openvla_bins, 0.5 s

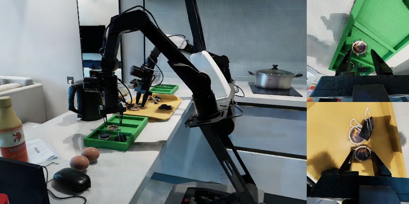R -73 10 1260, -25 97 4, -66 -20 73, 45. L -165 90 927, -1 90 43, 95 -12 28, 51. Camera 389, 0 -96 -28

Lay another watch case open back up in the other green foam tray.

127 120 127 128 128 128 84 128 120 127 128 128 128 129
